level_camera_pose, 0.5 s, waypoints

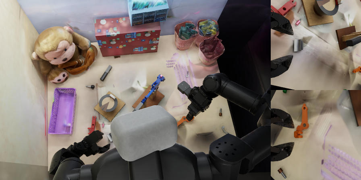R 295 1204 302, 8 99 -9, 78 0 62, 41. L -182 1227 180, 46 81 35, 56 4 -83, 59. Camera 1266, -2 93 35, 100 2 0
R574801326508599491578500562041 L454807295546581535556504417059

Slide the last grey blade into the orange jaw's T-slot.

R574809324508599490578500562042 L458813298547581535556503417059
